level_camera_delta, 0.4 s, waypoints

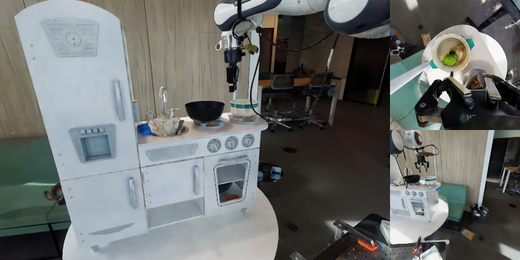R 164 109 880, 4 100 -1, -35 0 -94, 66. Camera 518, -1 31 95, 100 3 0

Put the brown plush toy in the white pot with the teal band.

R418508469499436487499
